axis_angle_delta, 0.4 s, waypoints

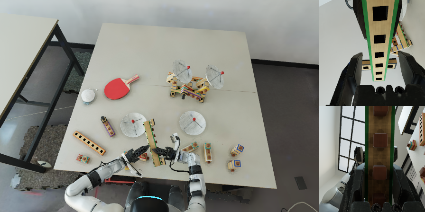R 296 20 151, 11 96 24, 21 22 -95, 31. L 307 55 160, 61 -79 -7, 20 24 -95, 50. Camera 65 -12 1050, 47 2 -88, 6 -100 1

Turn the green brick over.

right position: 0.0 0.0 0.0; rotation: -0.08 0.61 -0.79 0.1; gripper: 0.0
left position: 2.2 -2.7 0.0; rotation: -1.00 -0.08 -0.04 1.4; gripper: 5.2
